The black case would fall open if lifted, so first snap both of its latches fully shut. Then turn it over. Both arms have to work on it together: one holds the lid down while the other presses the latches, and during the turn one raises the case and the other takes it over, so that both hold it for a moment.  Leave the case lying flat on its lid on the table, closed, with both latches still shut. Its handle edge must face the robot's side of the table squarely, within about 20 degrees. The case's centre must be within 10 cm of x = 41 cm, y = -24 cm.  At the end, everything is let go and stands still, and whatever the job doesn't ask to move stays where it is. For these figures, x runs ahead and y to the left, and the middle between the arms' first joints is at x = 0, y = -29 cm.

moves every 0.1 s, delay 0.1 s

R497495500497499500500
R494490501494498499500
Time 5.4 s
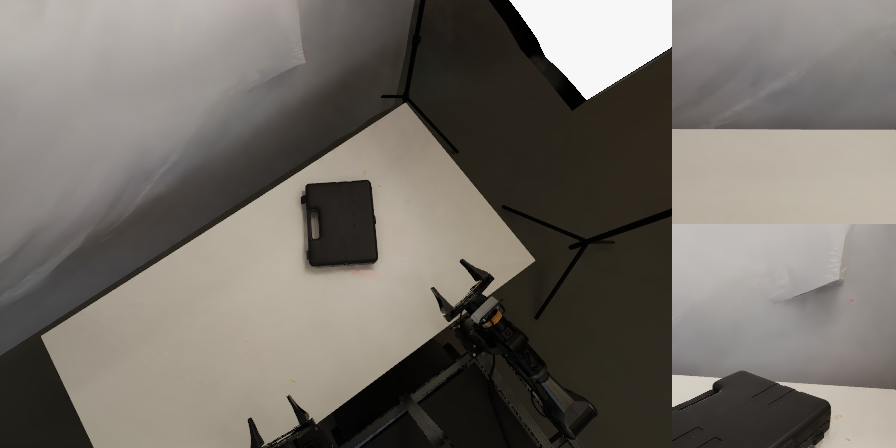C576 R573773286434496575575501566100 L458777205451503587587498549100

R485479503486496498491
R477471506480494497491
R464466511474493497487
R455465515470493496491
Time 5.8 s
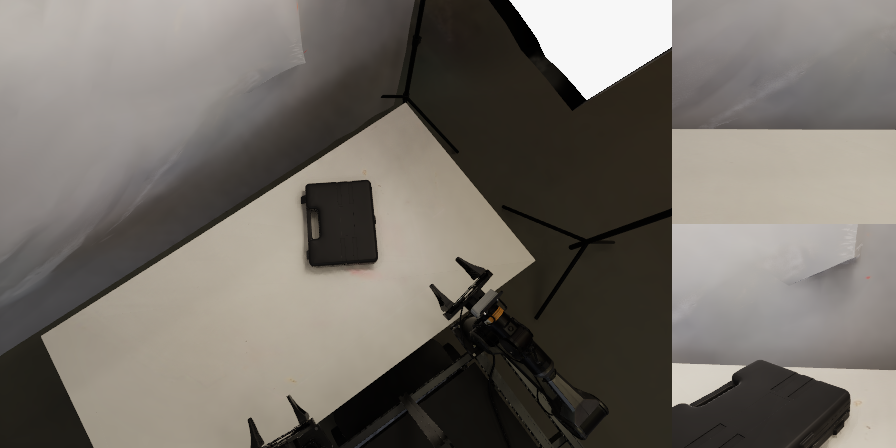C576 R567764287430511571572511569088 L458777205451503587587498549100

R444472519469494494487
R437479522468495492491
R431491523469497490487
R429499524471498489491
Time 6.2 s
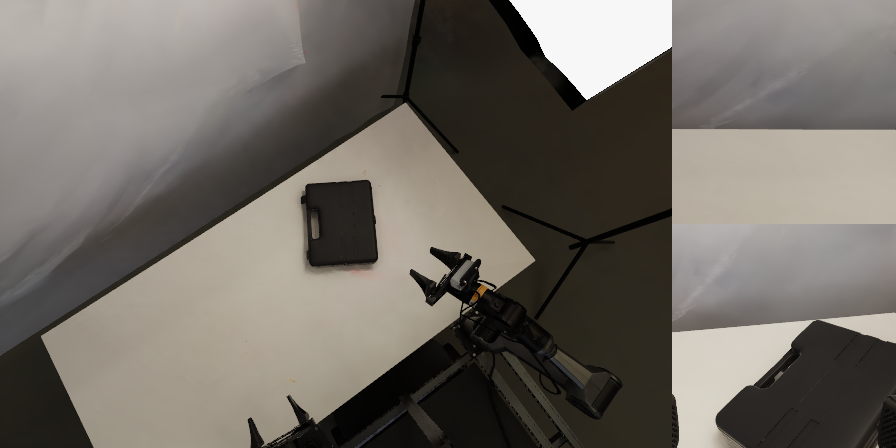C576 R550755293427535559568529567074 L458777205451503587587498549100

R427511523473501488488
R428520523475503487492
R431530523478506486489
R435538524481508485492
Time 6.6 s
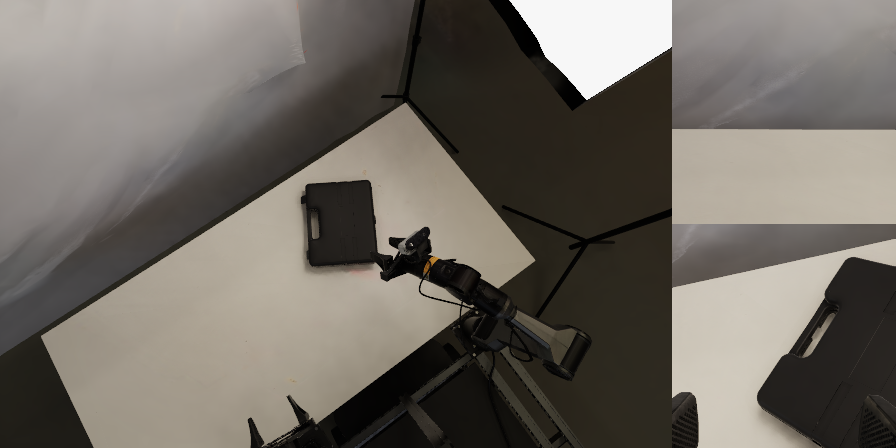C576 R522760303436563543575540553058 L458777205451503587587498549100

R439545523484510485489
R443550522486512484492
R448557520489514484490
R452561519492515484493
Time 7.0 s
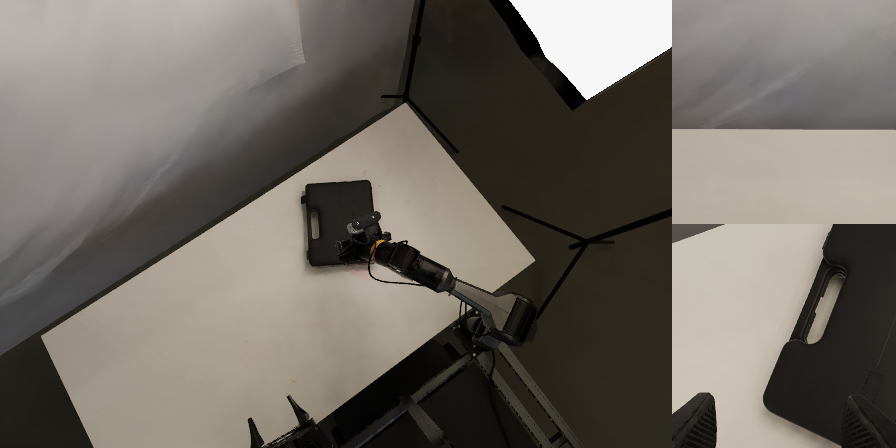C576 R502775310452580537586535536044 L458777205451503587587498549100

R458565518495517485490
R463568517497518485493
R471566515500518486491
R477563513502518487493
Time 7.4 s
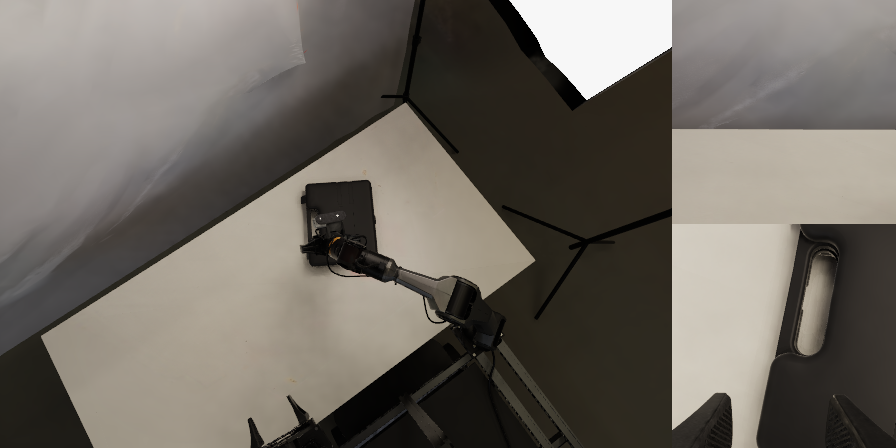C576 R490794315470587539595523520034 L458777205451503587587498549100

R485548509503514490494
R492535507504511493500
R497518504503507496500
R500507503502504498500
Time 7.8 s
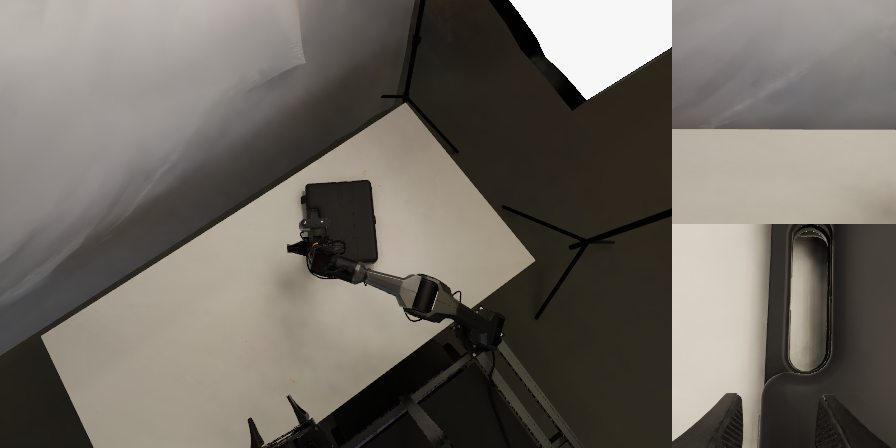C576 R484811317485589543599513507027 L458777205451503587587498549100

R501501502
R501500502
R502501502
R502502501
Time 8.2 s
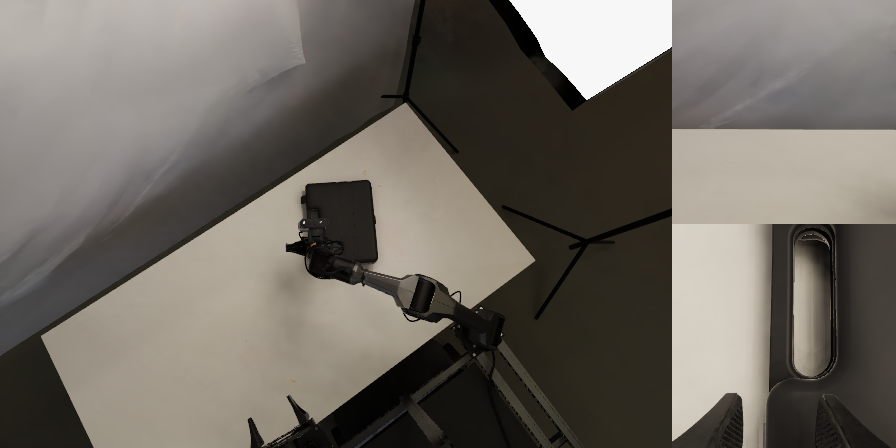C576 R483811317485588545599514505027 L458777205451503587587498549100

R502503501
R501502500
hold
hold
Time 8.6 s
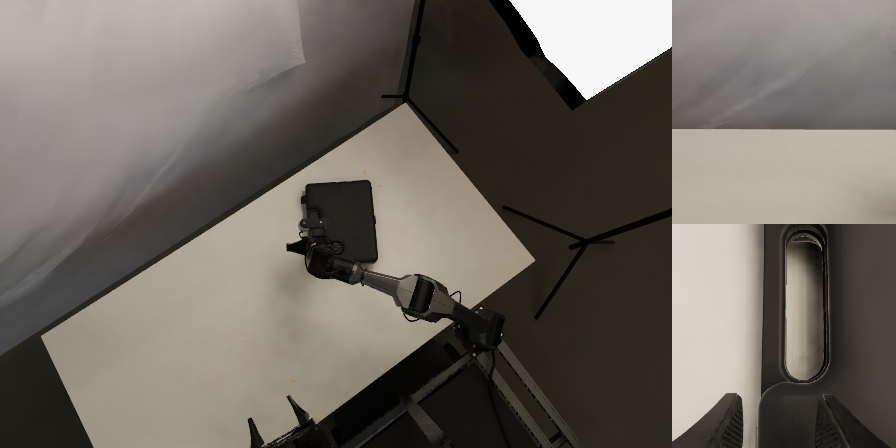C576 R484812317487588545599512505027 L458777205451503587587498549100

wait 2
R498508506498499501500
R497516512495499502500
R494531521489498503500
R491543529484497506500
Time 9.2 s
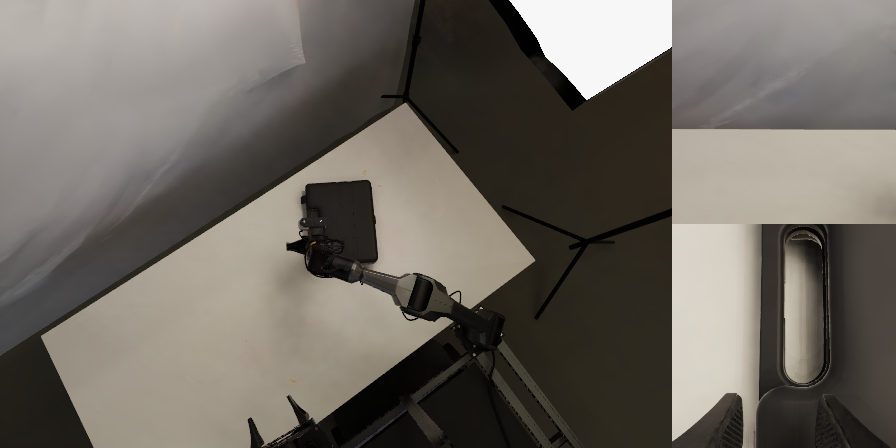C576 R484816320487590541599512504027 L458777205451503587587498549100

R490545527483497507500
R490541521484496507500
R489530512488496506500
R493525506491497504500
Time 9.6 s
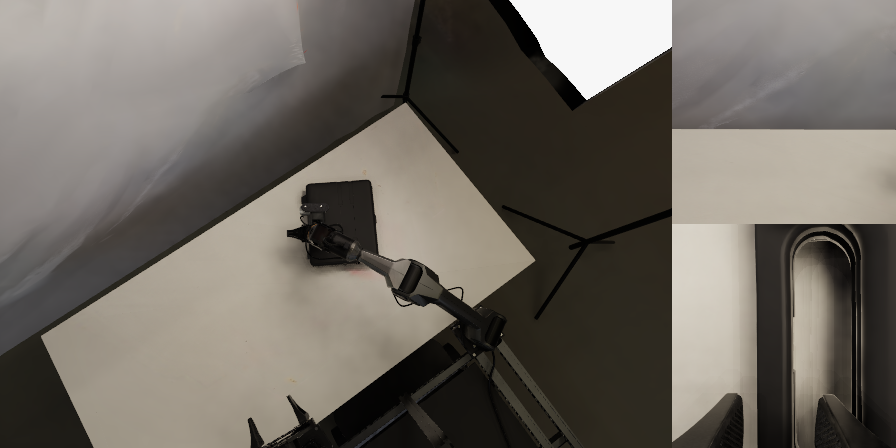C576 R481828327480594527598519503027 L458777205451503587587498549100

R498516503495498502500
R501511501497499500500
R501511501
R501511501
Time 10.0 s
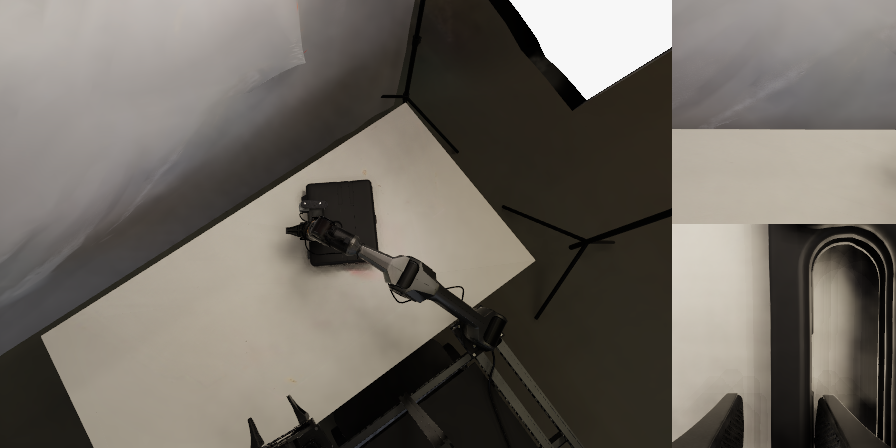C576 R480830328478595522597522503027 L458777205451503587587498549100

R502511501
R502511501498499500495
R501510501498499500495
R501509501499499499476
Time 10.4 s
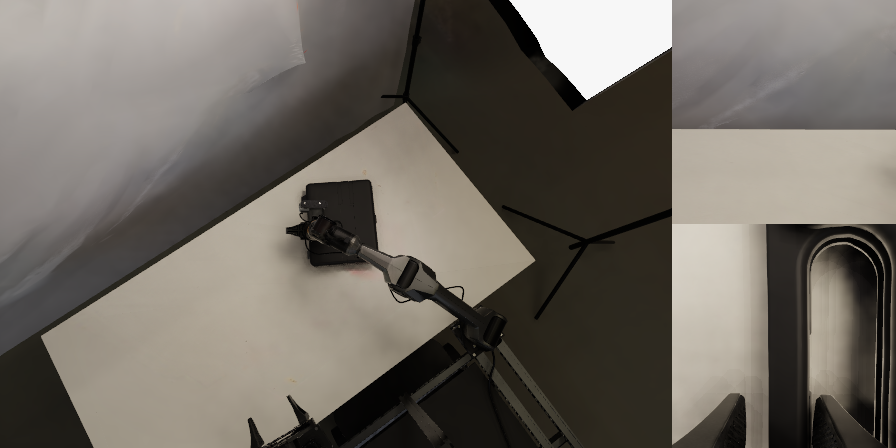C576 R480830328478595522597522503024 L458777205451503587587498549100

R501508500499499500478
R500506493499498500485
R501504486499497500485
R502505474499495500485
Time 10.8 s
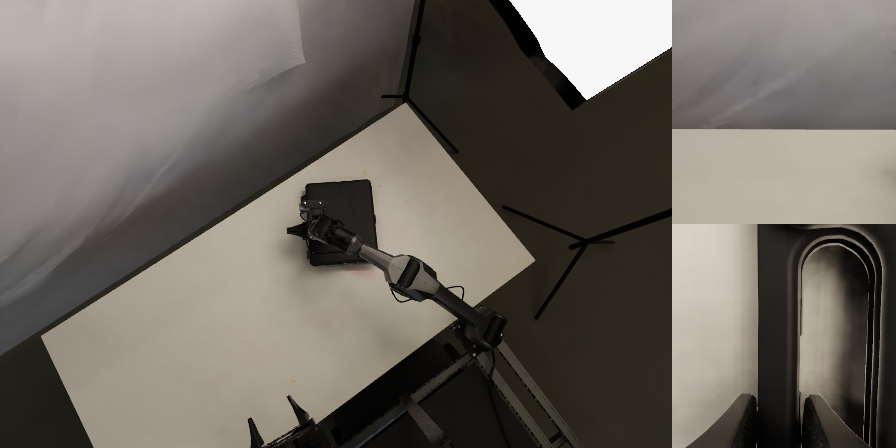C576 R481831328478595521597521506017 L458777205451503587587498549100

R502505463499493500490
R502505454499491500490
R500500500500500500490
R500500500500500500490
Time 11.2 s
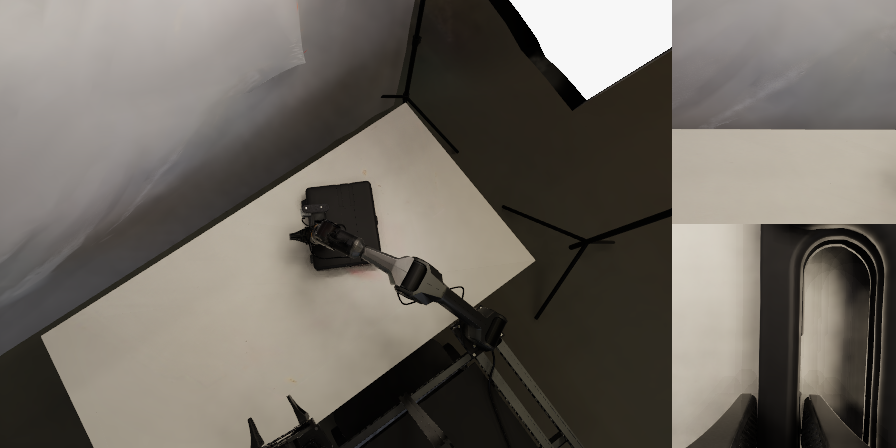C576 R483830323477595521597520513016 L458777205451503587587498549100

R497501506
R499502504
R499502504
R500501503
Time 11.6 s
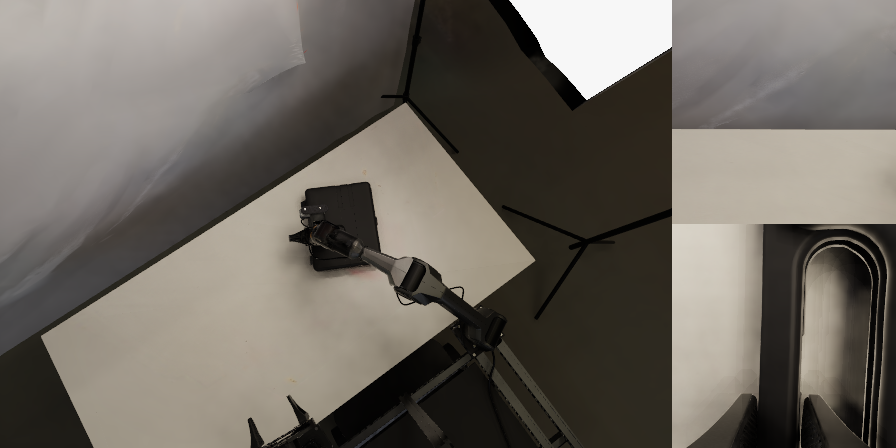C576 R482831324478595520597520513016 L458777205451503587587498549100

R500501503
R500502503
R500500498500500500490
R500499494500498500490
R501499485500495499490
R501500477500493497490
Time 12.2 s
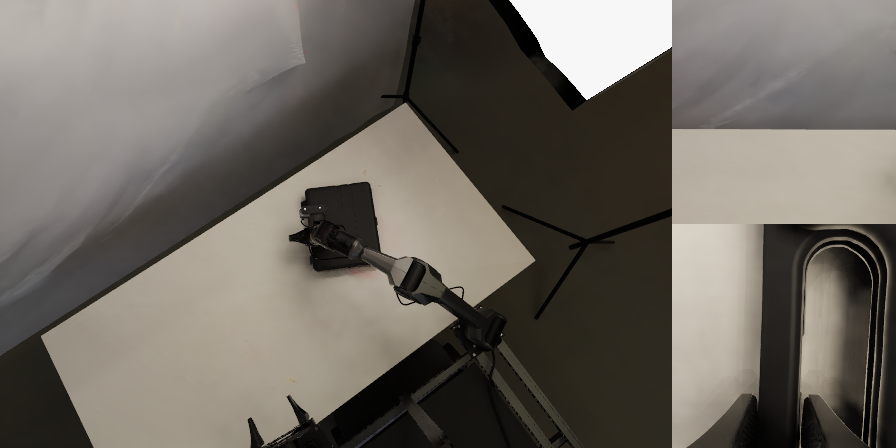C576 R482830324478595520597520514016 L458777205451503587587498549100

R501500469500490495490
R500500463500489494490
R500500457500487492490
R500500454500487492490
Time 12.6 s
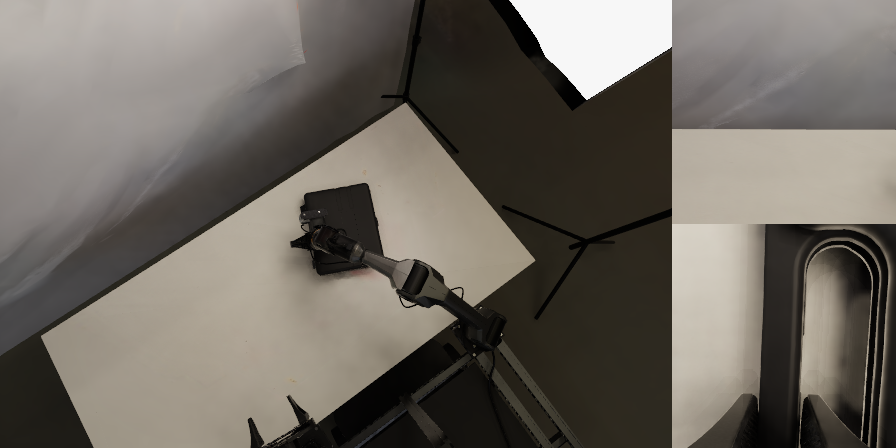C576 R483830319479596520596516521016 L458777205451503587587498549100

R501500453500487491490
R502500453501487491490
R504500454501488490490 L501495503497501500500
R505500454501488490490 L501490505494502501500
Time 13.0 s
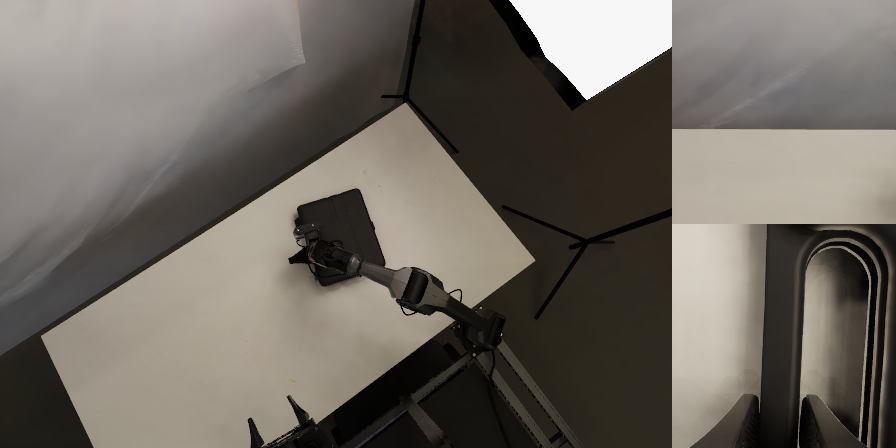C576 R482830309483597520593509535014 L458777205451504587587498549100

R506501458501489490490 L502480514486505502485
R507503461501490490490 L503473522479508503485
R506503470500493493514 L502469535474511504478
R506503478499496494512 L500470543471512506485
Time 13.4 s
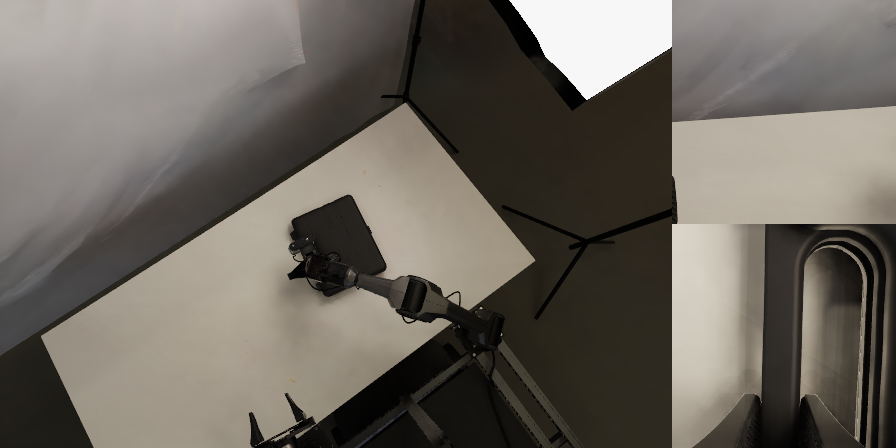C576 R482831300488597521590502543015 L459768211457519588590508542079

R507495481500498496510 L499477553470514507479
R507484484503499499500 L500483558469515507486
R510468480507499501500 L503493564470517506480
R511453479511499505500 L506500568471519505486
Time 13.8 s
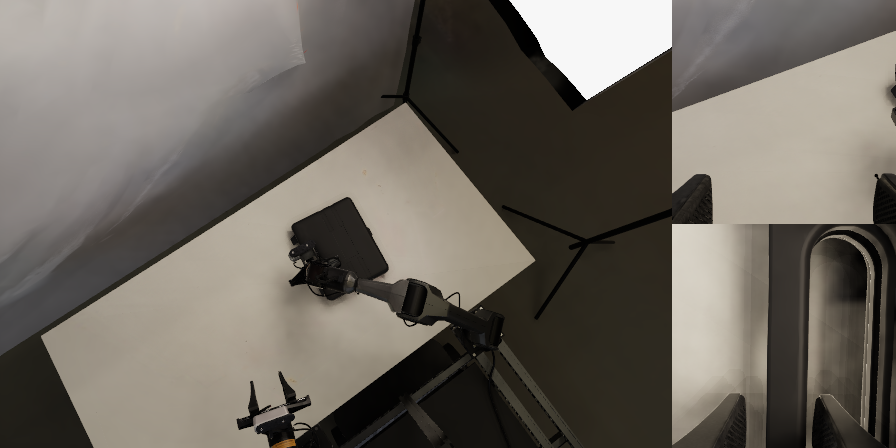C576 R485831296491597522589498545025 L458760230468545583594527521053

R519441491511500506500 L511511571473521504481
R528435505509500507500 L516518573474522503487
R539436521506500505500 L523528571475524502482
R546439532504500504500 L527535569476524501487
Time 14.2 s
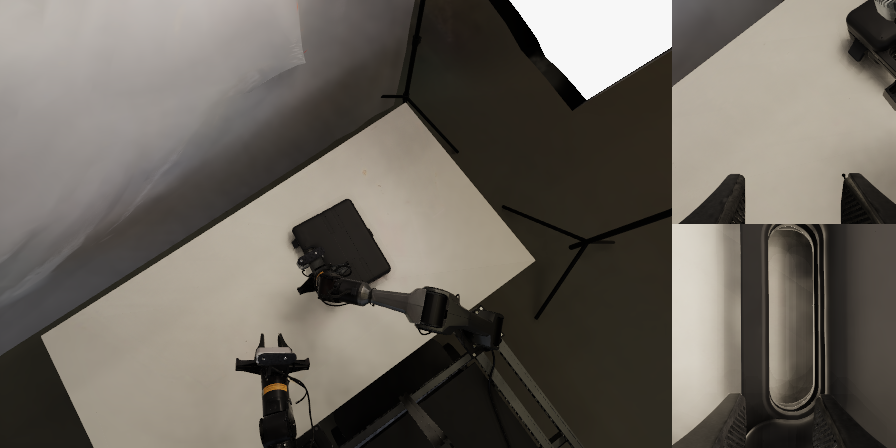C576 R491817294488595529589498545025 L461764251482566573594533494032

R546445534503500503500 L533541564479525501483
R544450530502499502500 L537545560480526500489
R534461520 L538547551482525499489
R526469512 L538547544484524498494
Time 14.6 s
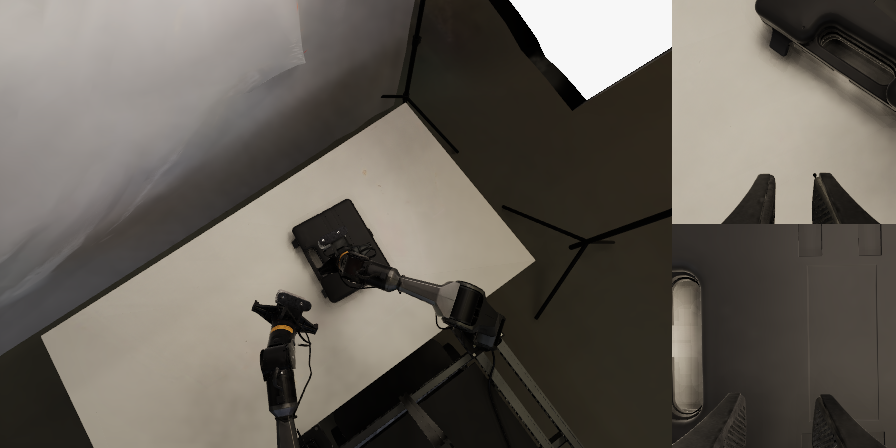C576 R506801307484594532589500545025 L472780275501583556587527458008

R516479504 L531537530488519497492
R510485499 L525528520492514497500
R506488497 L516515509496508498500
R505488496 L510507504498504499500
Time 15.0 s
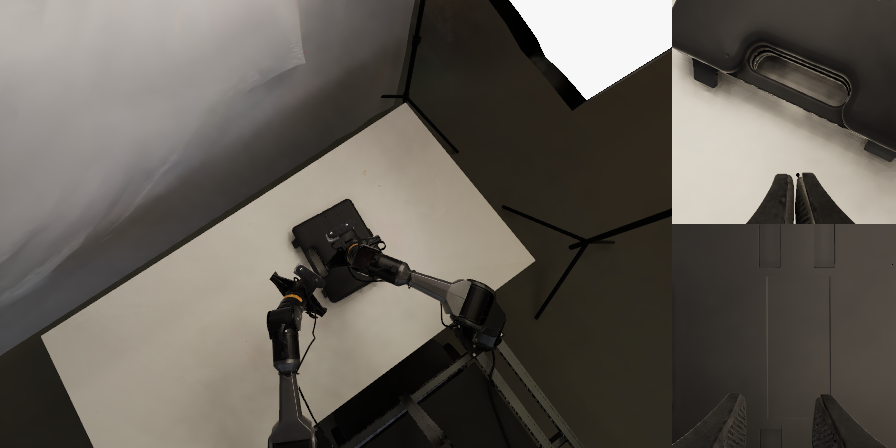C576 R509799308485594531589499546025 L479790283511588546579521442000

R504488497 L506503501
R504488497 L505502501
R503490497 L504502500
R502494498 L504503500
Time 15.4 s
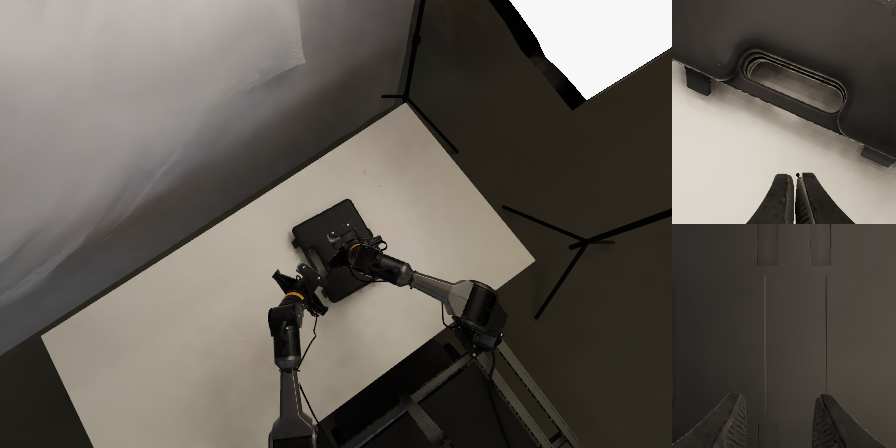C576 R510796308484594531589499545025 L480790283512588546578520441000

R501497499 L504502500
L503502500
hold
hold
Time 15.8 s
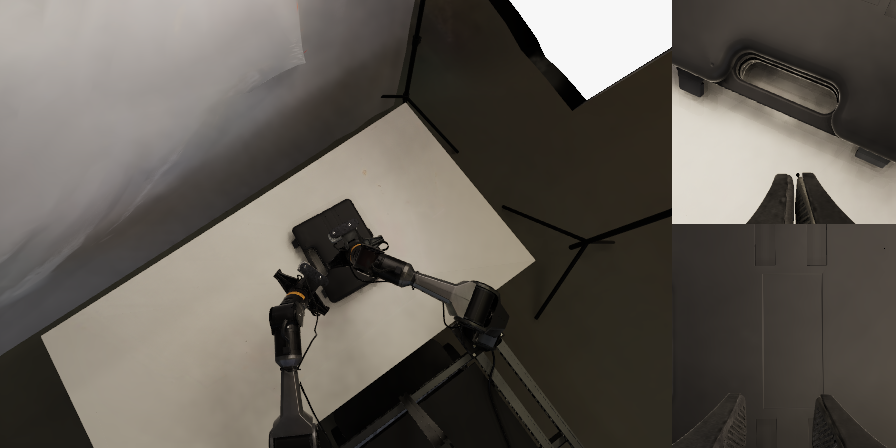C576 R510796308485594532589499545025 L481791283512589545578519440000

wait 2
R500508505 L500506499499495497500
R500516511 L501512497498491494500
R499535524498500499500 L502528494496479486500
R498552537497500499500 L503540492494468480500
R499566538497500499500 L503550491493458474500
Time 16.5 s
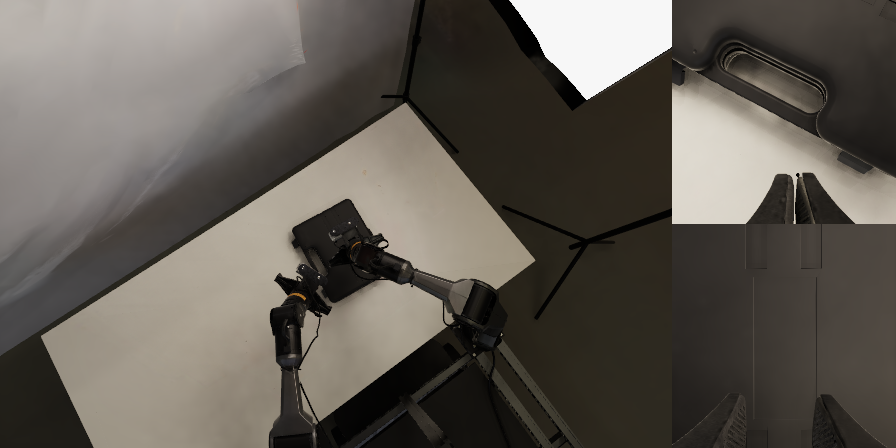C576 R511803313486594530589499546025 L483798281516589543588507453000

R499570532497500500500 L503555491492453471500
R497557519 L503558491492450469500
R496543510 L501560491492449469500
R496524504 L501557492492452471500
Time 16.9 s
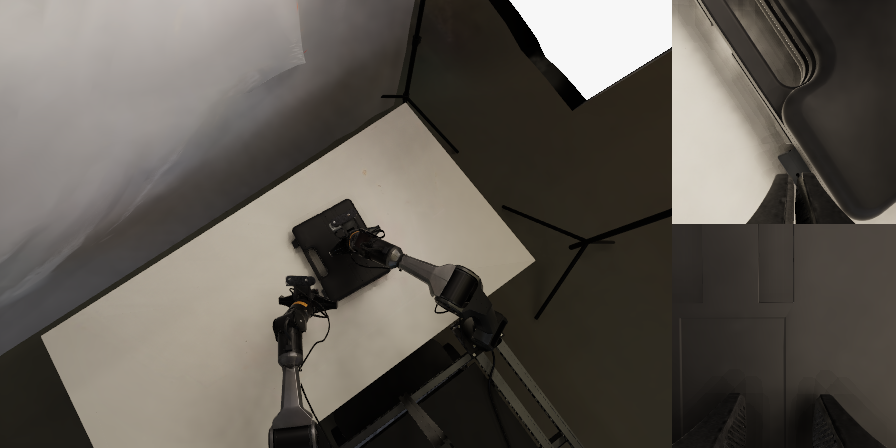C576 R512822320487595527589499546025 L486817277522588543596474504000

R497514503 L501554494493455474500
R500513502 L503541499496470483500
R501513502 L504531503498483492500
R501514502 L501516503500493498500
